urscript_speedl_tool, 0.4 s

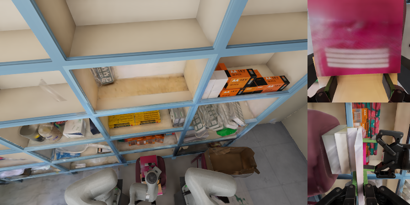R 9 1455 100, -12 6 99, -1 -100 6, 12. L -7 1452 210, -2 99 14, 99 1 12, 88. Camera 1156, 1 83 56, 100 -1 0

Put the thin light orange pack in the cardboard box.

speedl(in_tool([0.003, -0.009, 0.039, 0.07, -0.02, 0.03]), a=5) # right
rq_move(255) # right
speedl(in_tool([0.009, 0.001, 0.000, -0.01, 0.01, 0.02]), a=5) # left
rq_move(0) # left
